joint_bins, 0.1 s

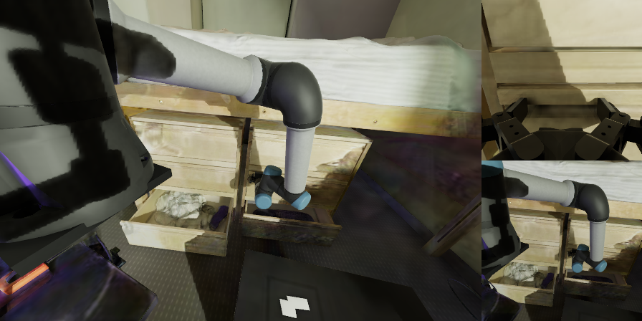R joints -210 8 66 -58 44 169, 732 -59 -712, 94 29 -19, 30 -96 0, 85. Camera -62 -218 -172, 82 31 -48, 39 -92 7

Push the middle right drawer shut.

128 129 126 128 127 129 255
